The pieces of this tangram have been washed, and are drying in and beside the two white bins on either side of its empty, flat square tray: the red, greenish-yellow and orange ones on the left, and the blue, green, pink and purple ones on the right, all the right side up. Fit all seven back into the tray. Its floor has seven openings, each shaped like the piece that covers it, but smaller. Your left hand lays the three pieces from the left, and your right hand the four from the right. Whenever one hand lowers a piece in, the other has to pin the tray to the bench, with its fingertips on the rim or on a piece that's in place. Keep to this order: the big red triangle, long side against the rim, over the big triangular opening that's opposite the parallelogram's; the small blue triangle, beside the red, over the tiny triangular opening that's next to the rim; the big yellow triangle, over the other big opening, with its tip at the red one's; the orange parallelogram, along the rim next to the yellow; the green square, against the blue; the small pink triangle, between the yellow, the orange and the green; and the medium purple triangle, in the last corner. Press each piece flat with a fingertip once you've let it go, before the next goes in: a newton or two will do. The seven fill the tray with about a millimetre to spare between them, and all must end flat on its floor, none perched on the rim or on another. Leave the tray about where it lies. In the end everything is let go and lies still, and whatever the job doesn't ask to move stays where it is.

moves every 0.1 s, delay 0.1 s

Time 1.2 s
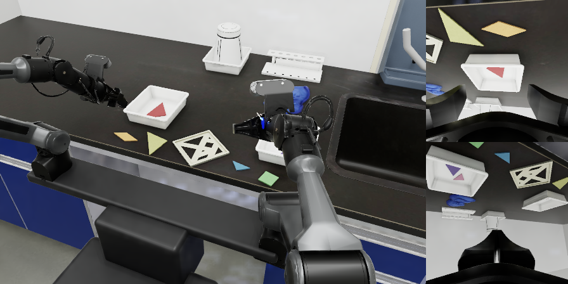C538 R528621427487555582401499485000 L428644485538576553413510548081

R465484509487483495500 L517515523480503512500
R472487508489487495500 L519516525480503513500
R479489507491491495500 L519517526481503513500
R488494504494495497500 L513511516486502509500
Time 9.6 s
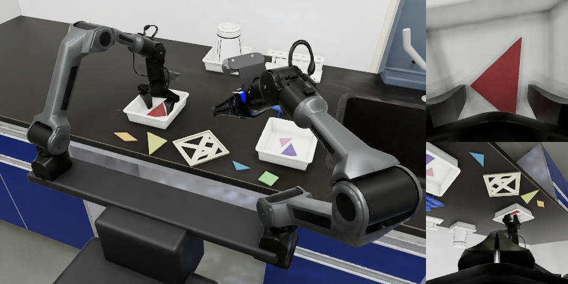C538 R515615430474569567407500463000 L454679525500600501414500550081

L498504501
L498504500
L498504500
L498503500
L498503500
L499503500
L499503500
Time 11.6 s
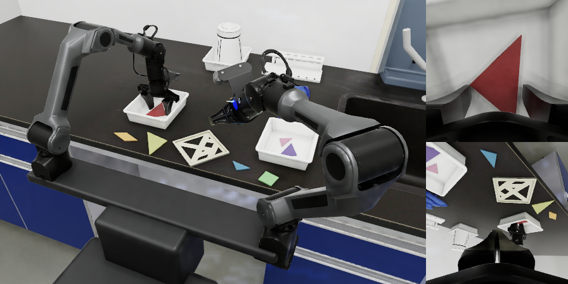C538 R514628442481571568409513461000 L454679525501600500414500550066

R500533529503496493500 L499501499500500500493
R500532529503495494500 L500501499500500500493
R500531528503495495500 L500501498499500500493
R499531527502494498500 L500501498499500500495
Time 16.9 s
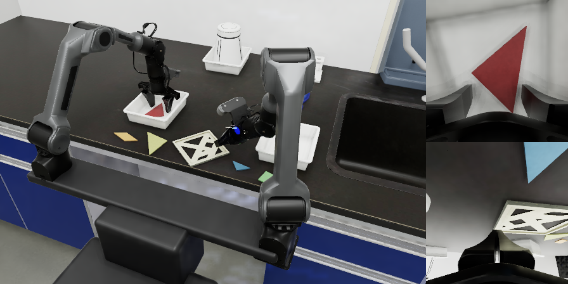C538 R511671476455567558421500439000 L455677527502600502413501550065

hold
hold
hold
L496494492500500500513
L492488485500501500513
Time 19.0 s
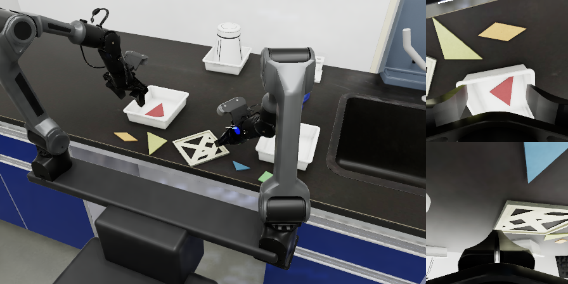C538 R511671476455567558421500439000 L438651497516596522417501556077

L500502500
hold
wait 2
L504504506497499502506
L507509511495499503506
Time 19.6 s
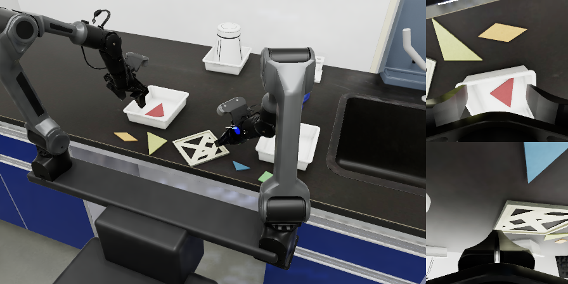C538 R511671476455567558421500439000 L439652497515596521417501556079

L513515521492499505500
L516518526491499506500
L512513521492499505500
L511514522493498504500
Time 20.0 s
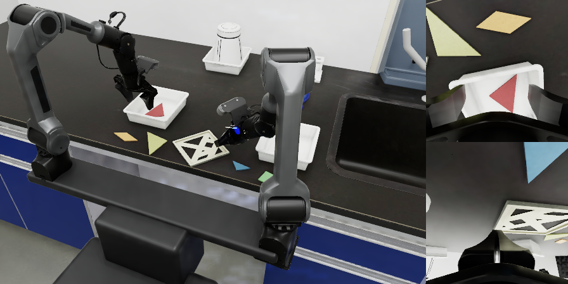C538 R511671476455567558421500439000 L443657502511598515418500557083

L511516524493497504500
L512516525493497504500
L510516521493498503500
L507512516494498503500
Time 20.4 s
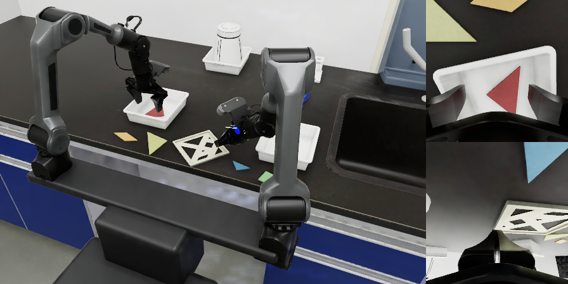C538 R511671476455567558421500439000 L449666512505600507417500556083

L504509511495498502500
L503505508496498501500
L502501506497498501500
L501498505
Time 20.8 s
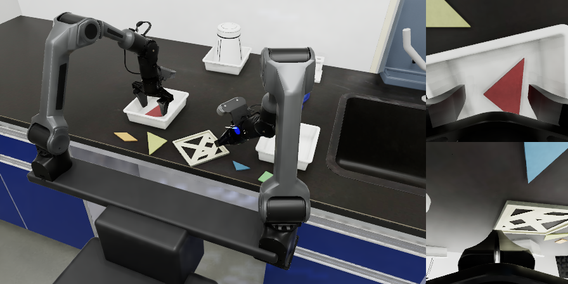C538 R511671476455567558421500439000 L451672516502600503417500556083

L500497504498499500500
L499496503498499500500
L499495503
L499495503498499501500
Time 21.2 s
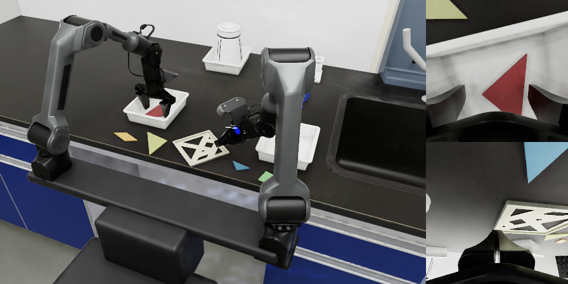C538 R511671476455567558421500439000 L452676518501600502418500557083

L499494502
L498491500
L497489499
L497487499
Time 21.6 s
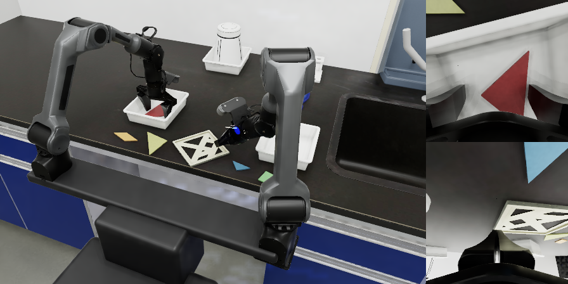C538 R511671476455567558421500439000 L453678519500600501418500557083

L497487499
L497487499
L497487499
L498488499
L498490501
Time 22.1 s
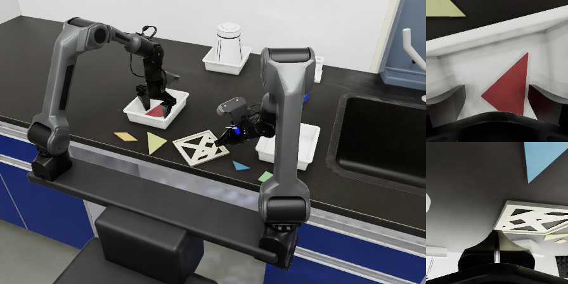C538 R511671476455567558421500439000 L453677519499600500418500557083

L499493501
L500496501
hold
hold
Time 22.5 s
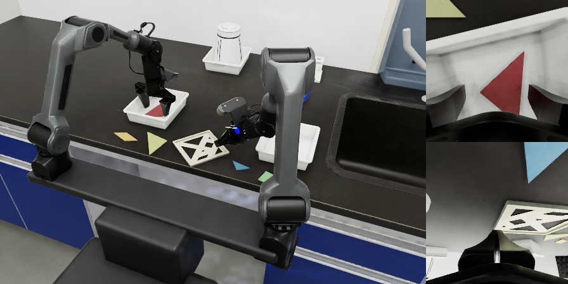C538 R511671476455567558421500439000 L452674519500600500418500557083

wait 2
L501503499
L501505499
L502507499
L502509499
L501510499
L501511499
L500512499
L500512500
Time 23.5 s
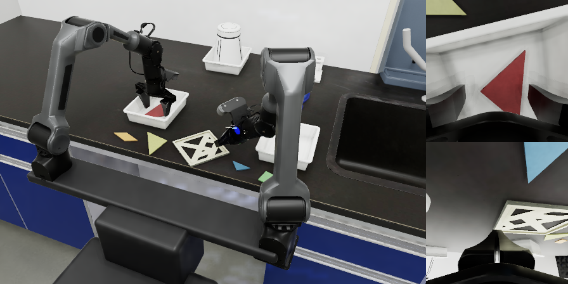C538 R511671476455567558421500439000 L452675519500600501417500556083

L500511501
L499510502
L499509503
L500508505
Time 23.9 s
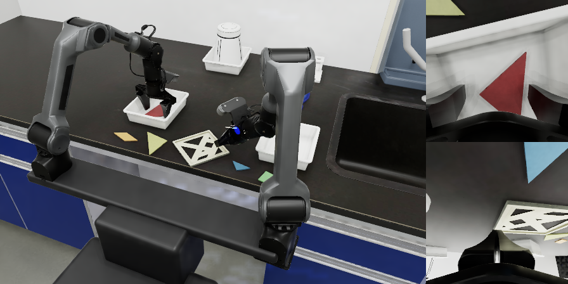C538 R511671476455567558421500439000 L452677519500600500417500556083

L500508505
L500508505
L500508505
L500507505
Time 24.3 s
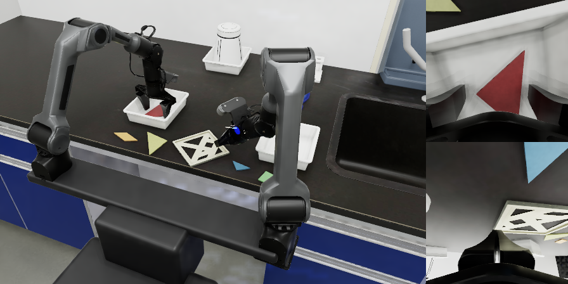C538 R511671476455567558421500439000 L452678520500600500417500555083

L501507505
L500507505
L500508505
L500508505
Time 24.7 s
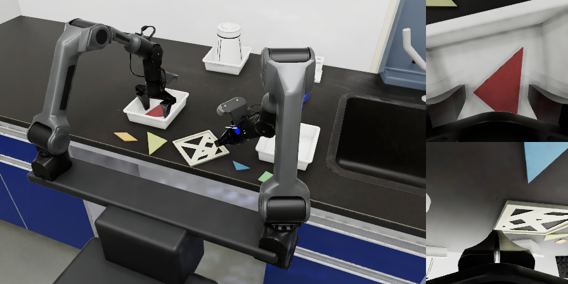C538 R511671476455567558421500439000 L452678522500600500417500555083

L500508505
L500507505
L500508504
L500500500500500500500
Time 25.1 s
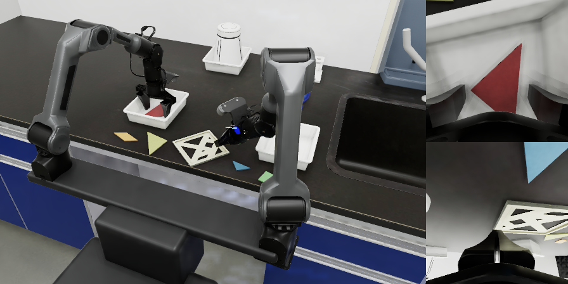C538 R511671476455567558421500439000 L452679523500600500417500555083

L500500500
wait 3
L500502501
L500503502500502500500
L500504502
L499504502
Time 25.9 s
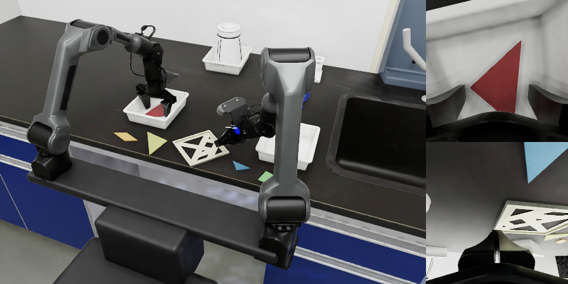C538 R511671476455567558421500439000 L452679524501600501417500555083

L499504501
L500504501
L500504500
L500504500
L500504500
L500503500
L499503499
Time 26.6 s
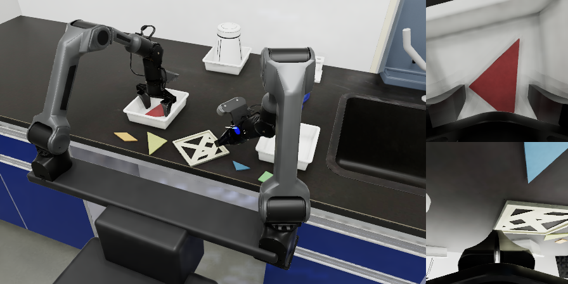C538 R511671476455567558421500439000 L452679524501600501417500556083

L499503499
L499503499
L499503499
L499503499
L499503499499500501495
L499502499499500501495
L499502499499500500493
L499502499499500500493
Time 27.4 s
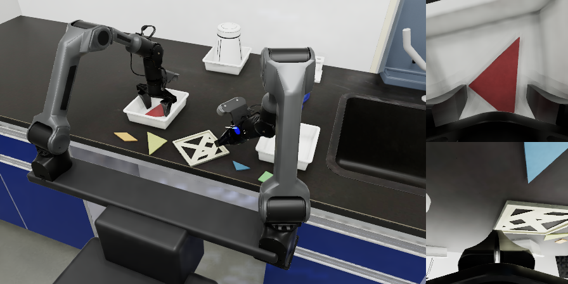C538 R511671476455567558421500439000 L452679525501600501417500556078

L499502499499500500493
L500502498499500500493
L500501498499500500493
L501501498500500500493
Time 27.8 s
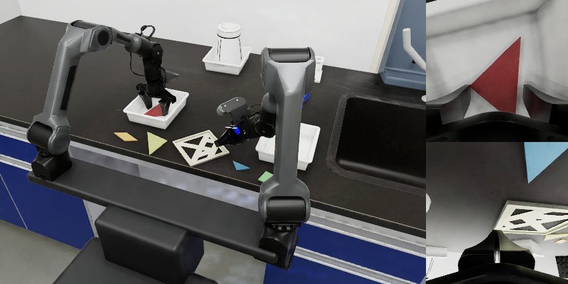C538 R511671476455567558421500439000 L452679525501600501418500557068

L500501498500500500493
L501501497500500500493
L501501497499500501493
L501501497499500501493
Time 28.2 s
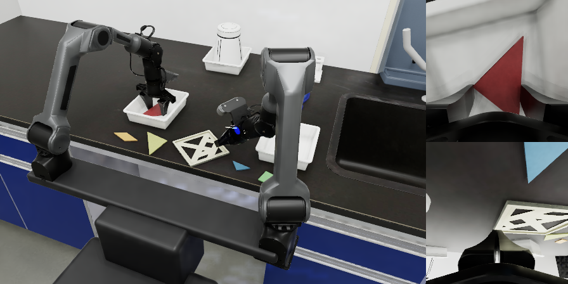C538 R511671476455567558421500439000 L452679525501600500418500557060

L501501497499500500495
L501501497500500500495
L501501497500500500506
L501501497
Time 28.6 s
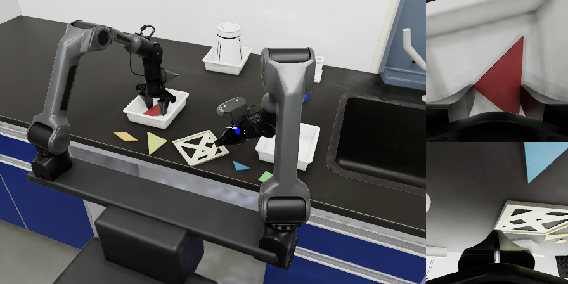C538 R511671476455567558421500439000 L452679525501600500418500557059

L500501497
L500501497
L501501497
L501501497
L500501497
L501501497
R500501499 L502495501501500500500
R500503499 L504490506502500499500
R500504498 L504485506
R500505498 L504479506
R500507497 L507473500503501498500
R499508497 L509468496504503498500
R499509497 L514460489506505497500
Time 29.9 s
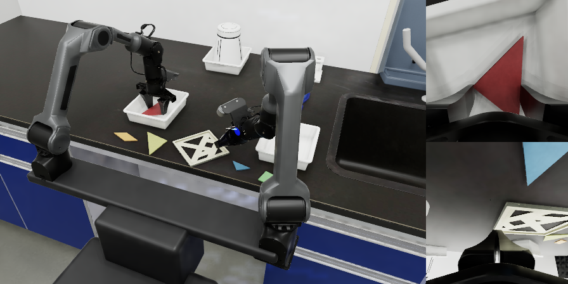C538 R511672476455567559421501438000 L452677524500600500418500557059

R499508497 L517455482507507496500
R499507497 L515460484506506497500
R499506498 L517464481505507497500
R499506498 L519467478505508498500
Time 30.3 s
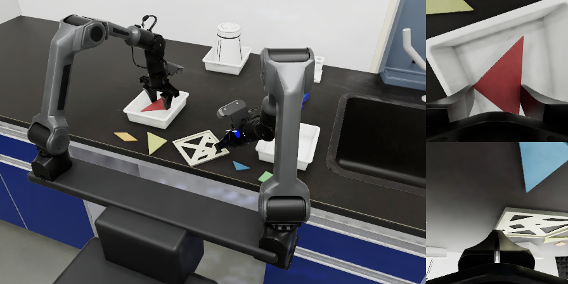C538 R511673475455567559421501438000 L457668519503600503422500563059

R499506498 L520468475505508498500
R499506498 L524473472504509498500
R499506499 L525478471503509499500
R499505499 L524483472503509499500
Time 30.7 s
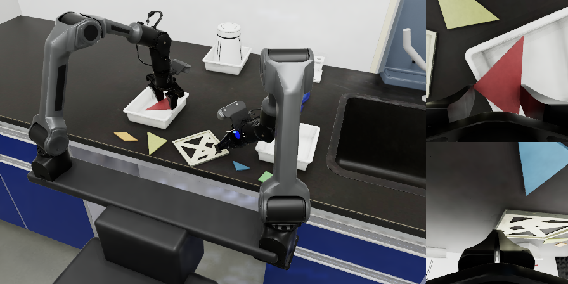C538 R511674475455567559421501438000 L464662509505600504429500570059

R499505499 L525489472502509500500
R499505499 L526493472502509500500
R499505499 L526495473502509500500
R499505499 L526503474501509501500
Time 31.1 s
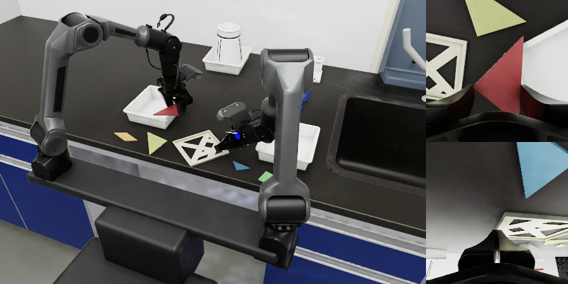C538 R511675475455567559421500439000 L473661498505600503437500578059

R499503499 L526510475500509502500
R499503499 L525512478500508502500
R499503499 L525512482500508501500
R499503499 L524511487501506500500
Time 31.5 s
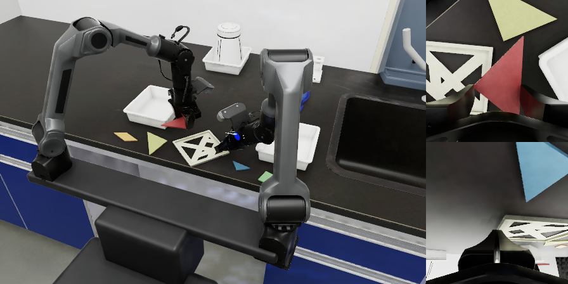C538 R511675475455567559421501439000 L479667488500600500445500584059

R499503498 L521510490501505500500
R499503498 L518506493501504499500
R500503498 L517503496501503498500
R500503499 L515500498502502498500
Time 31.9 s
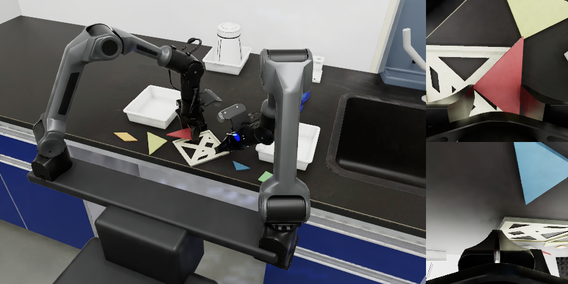C538 R511676475455567559421500439000 L484674483497600498450500587059

R500502499 L514498499502502497500
R500502499 L513497499501502497500
R501502499 L512495500501501497500
R501503498 L511493502502501497500
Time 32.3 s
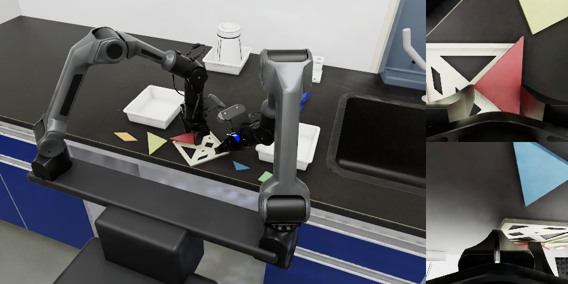C538 R511676475455567558421500438000 L486677481496600498452500588059

R501504498 L509491502502501497500
R502504498 L508490503502501497500
R502505497 L508489504502500497500
R502506497 L507489504502500497500
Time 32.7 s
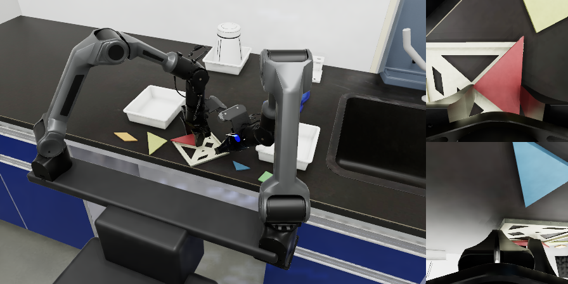C538 R511676475454566559421500438000 L486677481496600497453500588059

R503507497 L507489504502500497500
R503508496 L505491503502500497500
R503509495 L504492502
R503509496 L502493502
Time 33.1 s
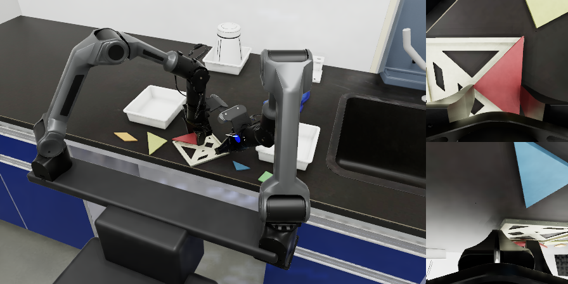C538 R511676475453565560421500438000 L488676481498600498453501588059

R503509496497500498500 L501496501
R503509495497500498500 L501498501
R503509495497500498500
R504508496497500498500
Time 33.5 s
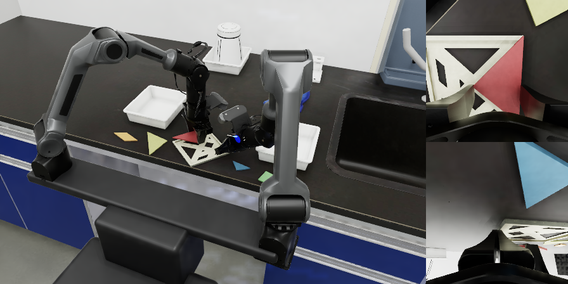C538 R511676475453565560421500438000 L488675482499600499453500588059

R503508496497500498500
R503508496497500498500
R503507496497500498500
R503508496497500498500 L501503499
R503507496497500498500 L503506499
R503507496 L502506499
R503507496 L503508499
R503507496 L503510500
R503507496 L504510500500501500500
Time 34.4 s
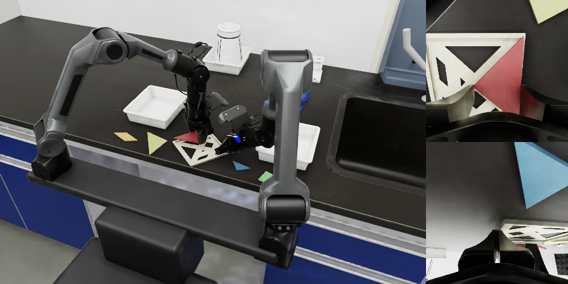C538 R511676475453565560421500438000 L489675481500600499453500588059

R503507496 L505509500
R503507496 L505508500
R503507496 L503508500
R503507496 L502507500
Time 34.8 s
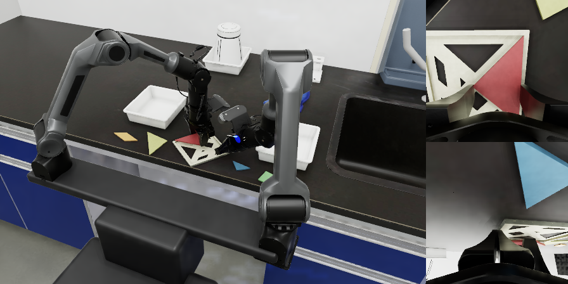C538 R511676475453565560421500438000 L490677481500600500453500588059

R503507496 L502506501
R503507496 L501505501
R503507496 L501504501
R503507496 L501504501
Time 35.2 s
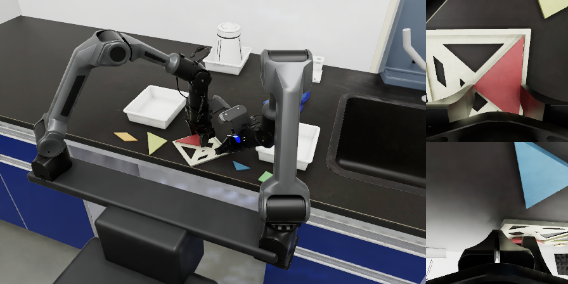C538 R511676475453565560421500438000 L490678481500600500453500588059

R503507496 L501503500
R503507496 L501503500
R503507496 L500503500
R503507496 L500503500
R503507496 L500502500
R503507496 L500502500
R503507496 L500502500500500500514
R503507496 L500502500500500500505
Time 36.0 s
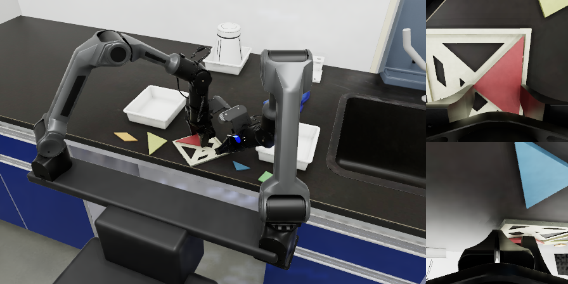C538 R511676475453565560421500438000 L491678481500600500453500588061

R503507496 L499502500
R503507496 L498502500
R503507496 L498502499
R503507496 L499502499
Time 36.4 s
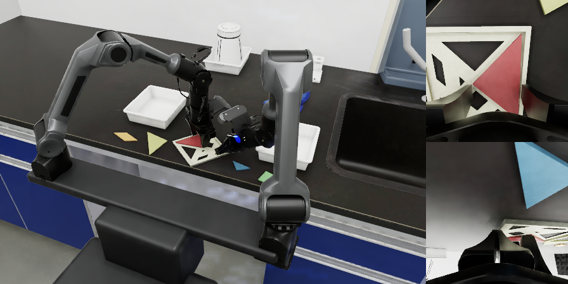C538 R511676475453565560421500438000 L491678482500600500454500589065

R503507496 L499502499
R503507496 L499499499
R503507496 L499496499
R503507496 L499494499
R503507496 L499492499
R503507496 L499492500
R503507496 L500492500
R503507496 L500493500
R503507496 L500493500
R503507496 L500493500
R503507496 L500493500
R503507496 L500493500
R503507496 L500494500
R503507496 L500495501
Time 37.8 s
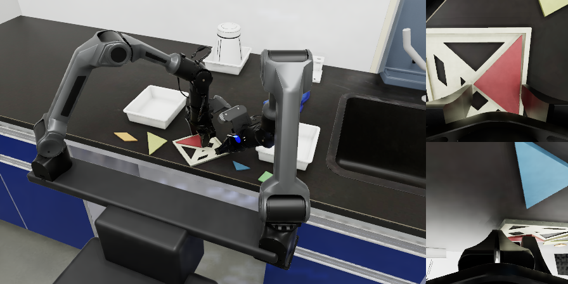C538 R511676475453565560421500438000 L491678481499600500453500588064

R503507496 L501495501
R503507496 L501496501
R503507496 L501497501
R503507496
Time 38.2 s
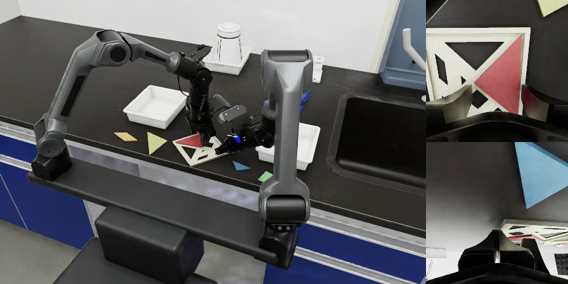C538 R511676475453565560421500438000 L491677481500600500453500588064

R503507496
R503507496
R503507496
R503507496 L496500494500497500495
R503507496 L492500489499494500495
R503507496 L489502484499492500493
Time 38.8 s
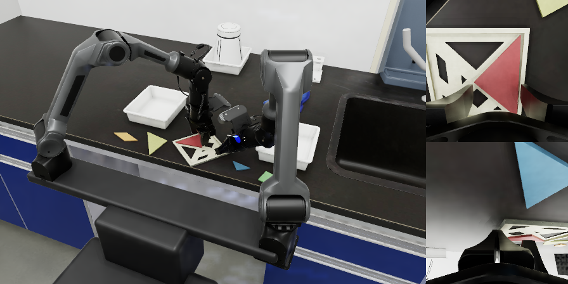C538 R511676475453565560421500438000 L491676481500600500453500588062

R503507496 L489504481499491500493
R503507496 L490504480500491500493
R503507496 L491504480500491500493
R503507496 L494504485500493500493
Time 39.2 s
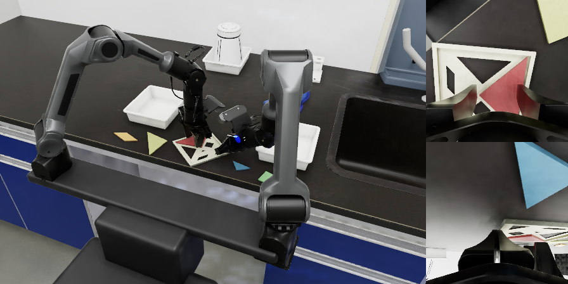C538 R511676475453565560421500438000 L486675476499600499444500583051

R503507496 L494505487500494500493
R503507496 L494505488500495500493
R503507496 L494505488500495500493
R503507496 L495505489500496500493
